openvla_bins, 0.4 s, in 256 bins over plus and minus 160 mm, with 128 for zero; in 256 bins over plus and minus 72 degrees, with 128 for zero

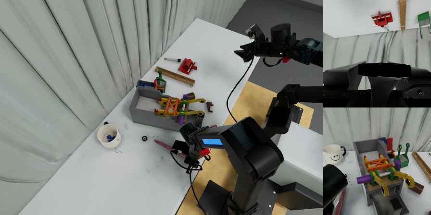R 350 -258 850, -58 -24 78, -72 58 -37, 45. L 144 235 857, 3 53 85, -45 76 -46, 26. Camera 874, -1 -52 -86

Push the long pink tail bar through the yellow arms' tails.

104 124 121 137 122 114 137 127 121 117 129 128 129 0
